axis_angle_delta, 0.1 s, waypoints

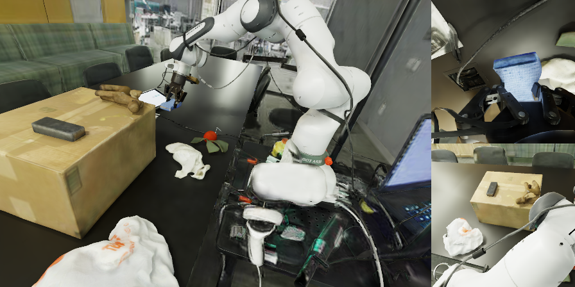R 642 -305 176, 12 33 -94, -95 31 -1, 52. Camera 162 653 629, 18 -83 -53, -95 -29 14

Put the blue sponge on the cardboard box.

position: -0.7 2.6 11.4; rotation: 0.15 -0.01 -0.99 10.8; gripper: 1.2
